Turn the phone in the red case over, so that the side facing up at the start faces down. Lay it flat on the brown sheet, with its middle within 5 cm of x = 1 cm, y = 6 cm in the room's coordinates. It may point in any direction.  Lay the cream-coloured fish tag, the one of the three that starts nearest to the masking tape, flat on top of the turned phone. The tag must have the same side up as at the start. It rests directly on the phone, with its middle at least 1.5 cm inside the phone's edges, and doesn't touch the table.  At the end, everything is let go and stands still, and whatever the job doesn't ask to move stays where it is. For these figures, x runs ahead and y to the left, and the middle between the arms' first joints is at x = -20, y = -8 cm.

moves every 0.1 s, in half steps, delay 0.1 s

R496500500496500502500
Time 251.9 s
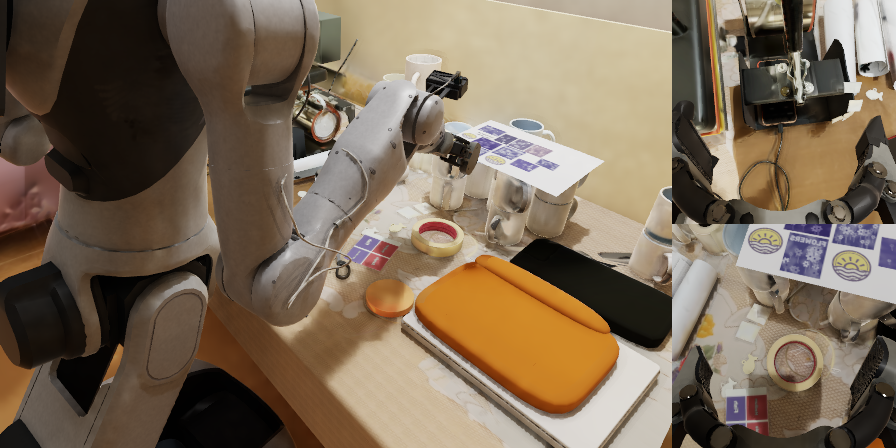C535 R553607462546558567582503442121e478601364 L433601541573556540550497414121e355589448

R492502499492498503500
R484500502485494506500
R478500501479494510500
R471498503473492511500
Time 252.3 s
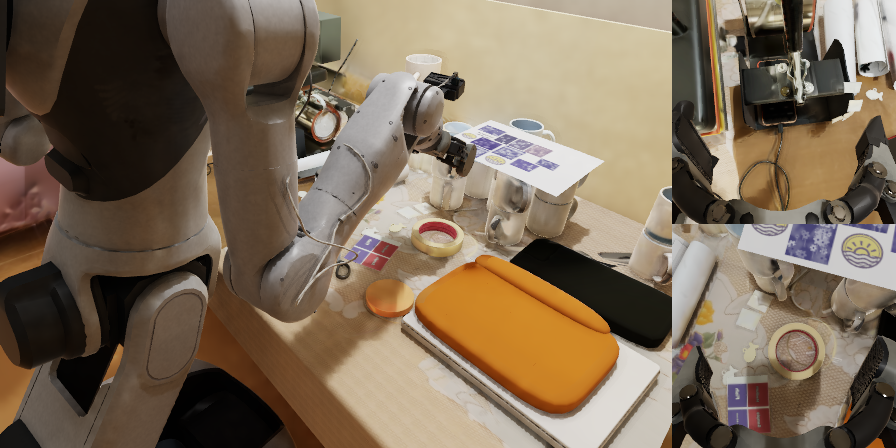C535 R549609461540568561583501444121e484600366 L433601541573556540550497414121e355589448

R468498502468490512500
R468498502468490512495e701428449
R470498503466490512495e786346414
R483512476453488507495e772304445
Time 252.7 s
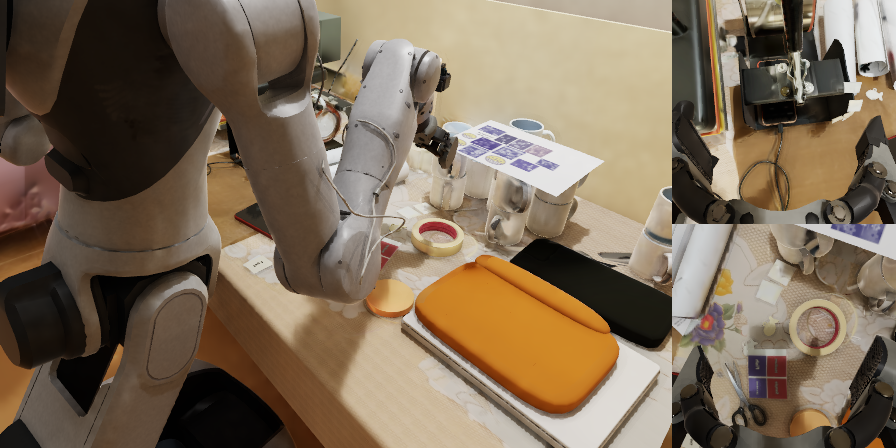C535 R538608466525582551587504451118e506590368 L433601541573556540550497414121e355589448

R494516463447492504500e708302498
R504508466451494502500e637328536
R496498483459492505500
R490494497465492508500
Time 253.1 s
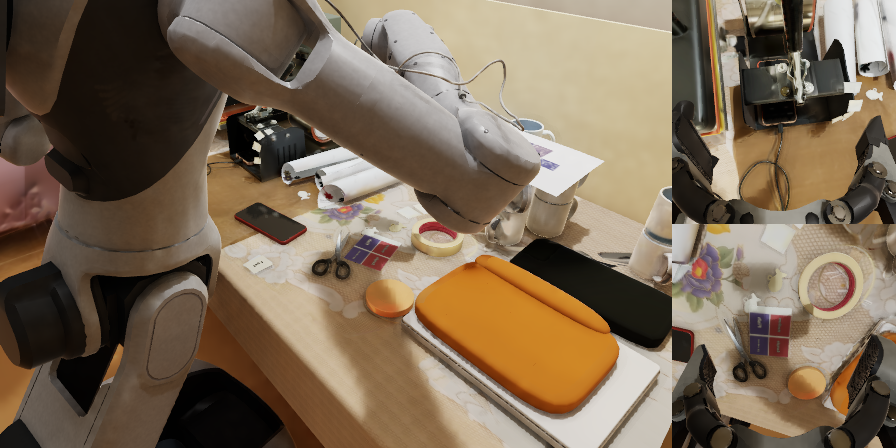C535 R532612460514596523591496458116e539561370 L433601541573556540550497414121e355589448

R482494502467492510500
R477496503467490508500e525404583
R475496503465490508500
R475496503465490510495
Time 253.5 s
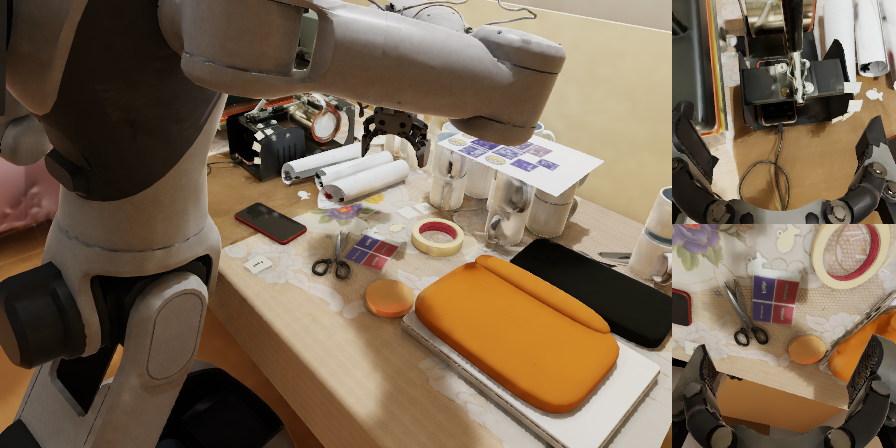C535 R526613459504600498594496465116e545543385 L433601541573556540550497414121e355589448

R471500503466490512495
R471502503467490510500
R471502503467490510500
R463502508473496507500
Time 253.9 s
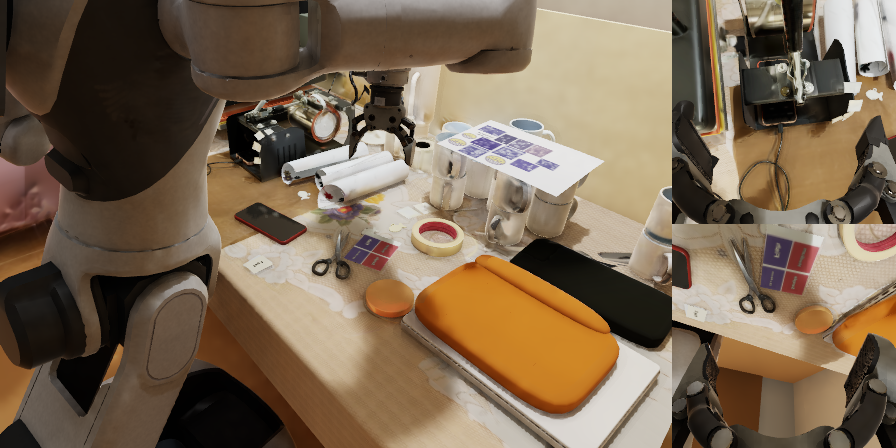C535 R518613458493596473596499473111e542531402 L433601541573556540550497414121e355589448

R456504511477500503500e461466576
R442508517490504501500e469478557
R439510525502510496500
R443508520504510496500
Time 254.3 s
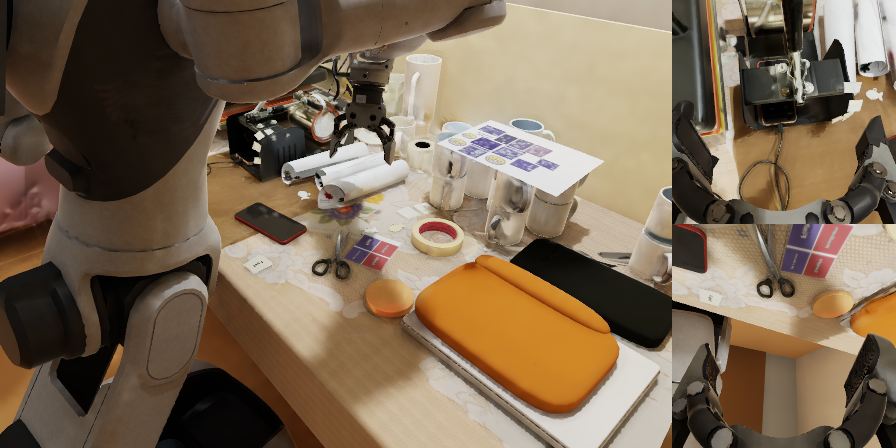C535 R509614461491593465595498470111e536526413 L433601541573556540550497414121e355589448

R439508519508510497500
R431508524513514495500e486494520
R425508524513514495500e483494524
R454504513507508495500
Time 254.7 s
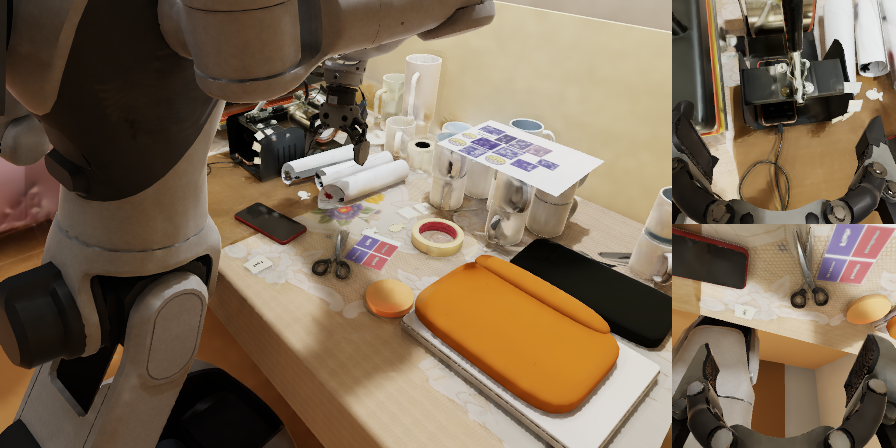C535 R496616466491596473591497459111e534526417 L433601541573556540550497414121e355589448

R452506515509508495500
R439508523511514493500
R425508522513512495500
R460504516509508491500
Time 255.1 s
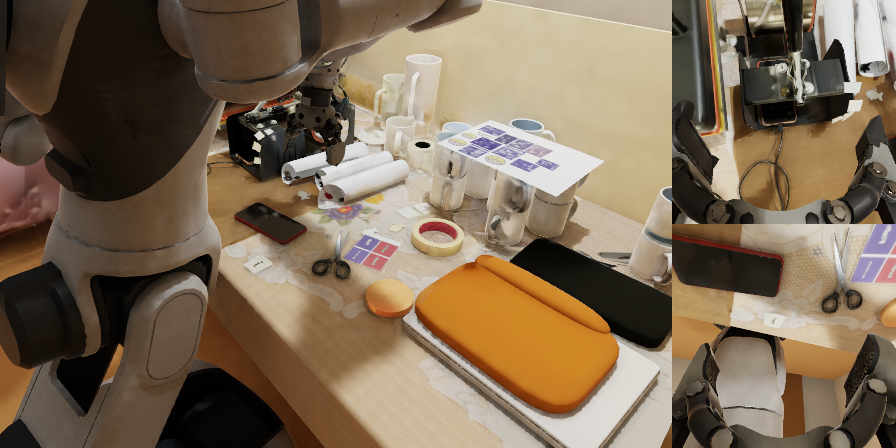C535 R482618471491598482586499449111e528522423 L433601541573556540550497414121e355589448

R462506516507508489500e452452535
R445510522511514491500e445460540
R439508521513512491500
R456506513507508493500
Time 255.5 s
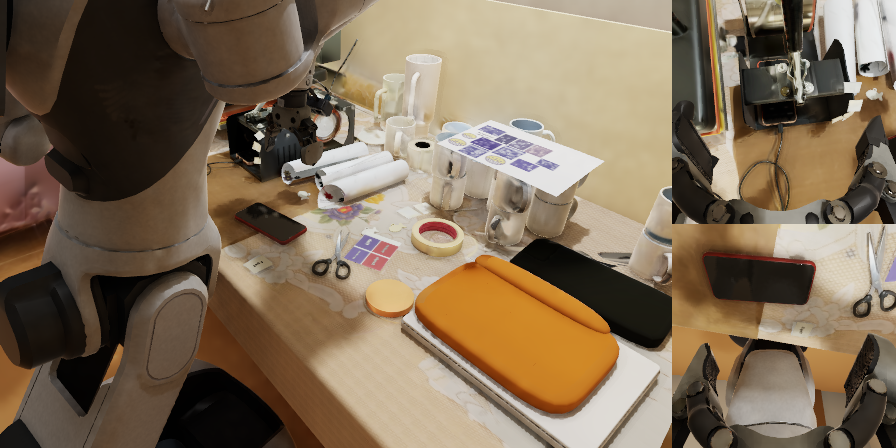C535 R474619475495599489581498442111e520514430 L433601541573556540550497414121e355589448

R461504510506506497500e465488522
R462504514507506495500e465486520
R471504511505506494500
R473504509504506496500
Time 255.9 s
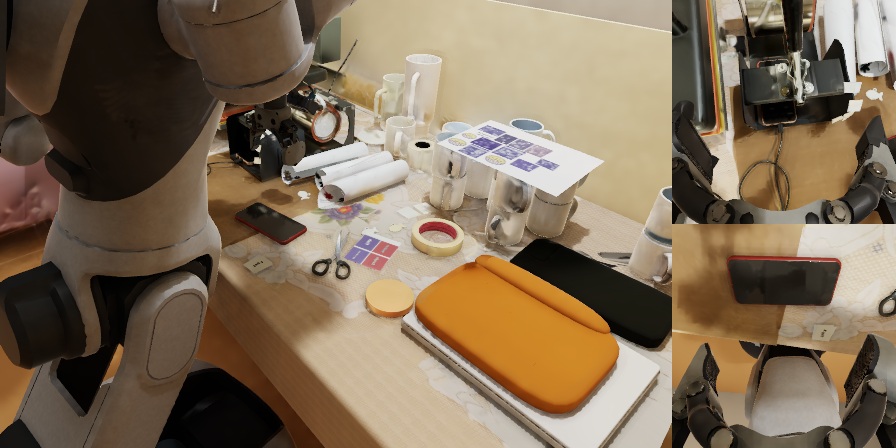C535 R465620478498600495577498437111e513511434 L433601541573556540550497414121e355589448

R477504507504504498500e464476514
R479502506504502498500e456466513
R493500507503502494500
R493502505502502496500
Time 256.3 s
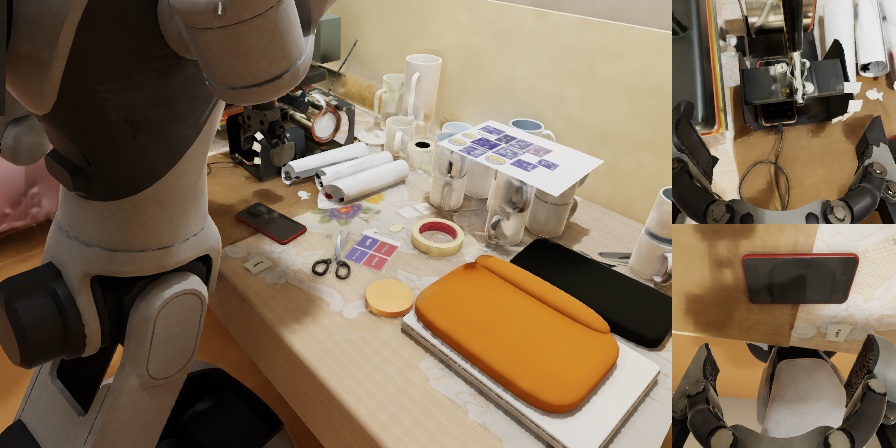C535 R461621479499600498575499434111e507508437 L433601541573556540550497414121e355589448

R489502505502504498500e469480508
R487502505e465478508
R495502506502500496500
R498500504
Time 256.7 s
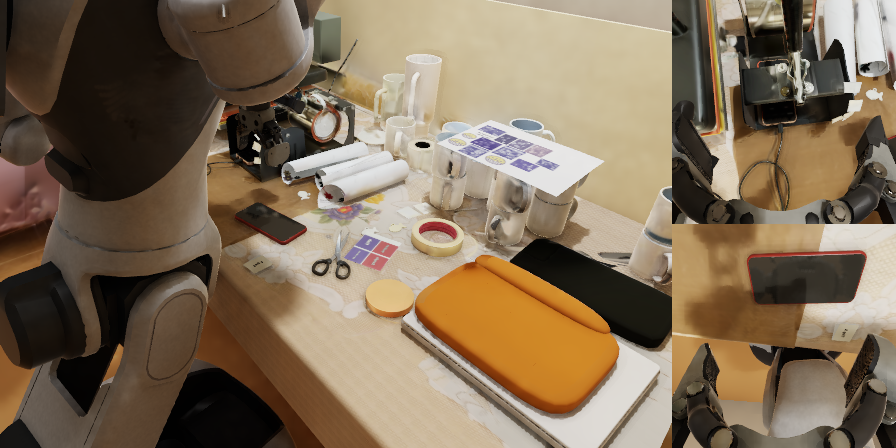C535 R459621480500600499574500433111e502506438 L433601541573556540550497414121e355589448

hold
hold
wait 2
R500504500500496500500
R500506500502490500500
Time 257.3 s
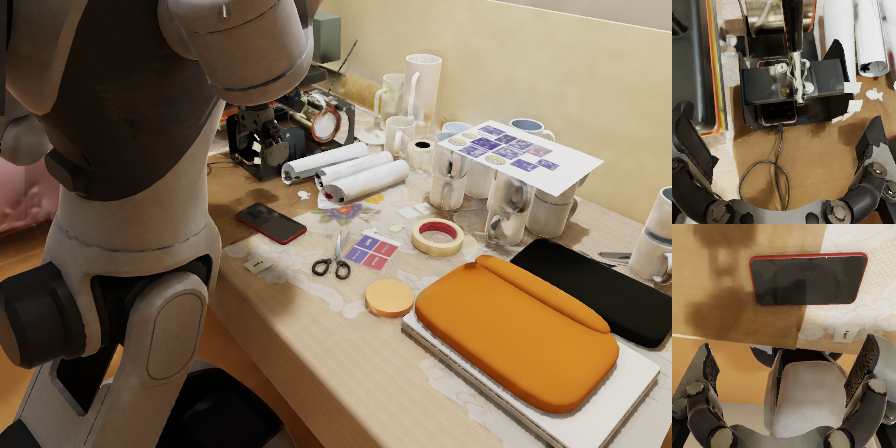C535 R459621480500600500575500434111e502506438 L433601541573556540550497414121e355589448

R498514498502478500500
R496522496500468500500
R494528495500460500495
R494530497502456500495
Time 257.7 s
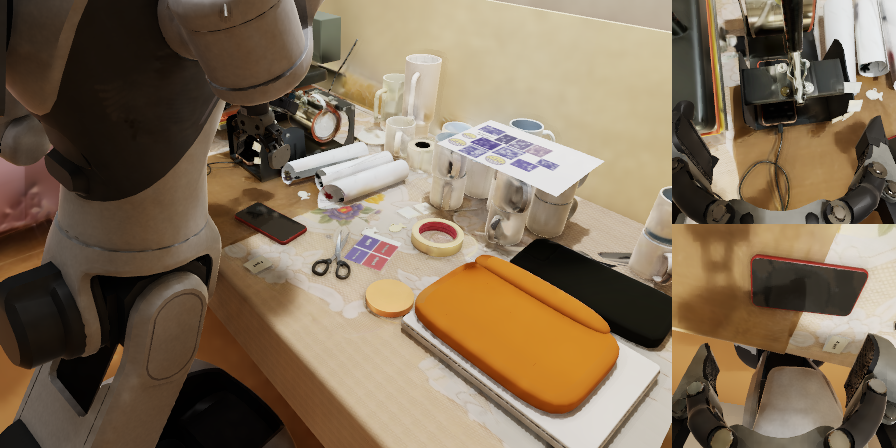C535 R458625480500600501588501452110e500507439 L433601541573556540550497414121e355589448

R496530498502454500500
R498530498502454500500
R500530498502454498500e509530507
R500530498502454498500e520538504
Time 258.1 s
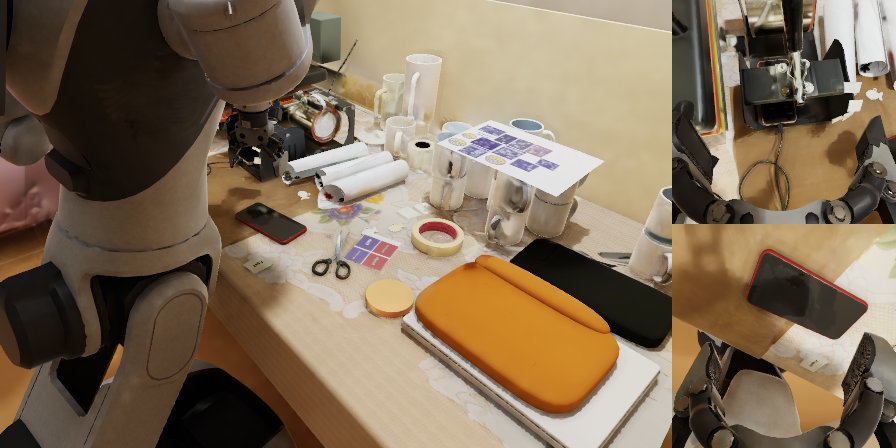C535 R458631480501600504599500486107e498509441 L433601541573556540550497414121e355589448

R488532497502456504500
R492530497502454502500
R498532496502454498500e507532505
R500530498502454498500e518540502
